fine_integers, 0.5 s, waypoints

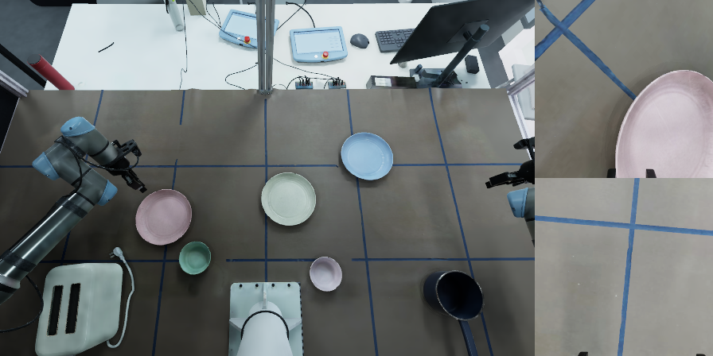R 446 -816 203, -2 2 -100, 8 -100 -2, 88. L 479 484 94, -36 -30 -88, -68 -56 47, 27. Camera 192 -5 1068, 31 0 -95, -1 -100 0
44575,-81563,20314,-31163,-1226,326,8840,47886,48354,9407,24301,-11488,-2885,2732

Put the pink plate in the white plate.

44576,-81563,20315,-31163,-1227,325,8840,46268,47649,2676,23852,-11327,-3107,2794
